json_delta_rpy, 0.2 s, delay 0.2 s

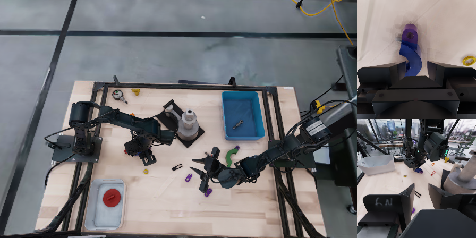R -85 -39 126, 33 88 -36, 94 -34 2, 27. L -8 204 27, -14 30 -94, -89 -46 -1, 32. Camera -297 23 1031, 42 1 -91, 3 -100 1

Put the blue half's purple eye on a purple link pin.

{"right": {"position": {"x": 0.3, "y": 0.1, "z": -0.5}, "grip": 0.33}, "left": {"rotation": {"roll": 0.1, "pitch": 0.0, "yaw": 0.2}, "grip": 0.41}}
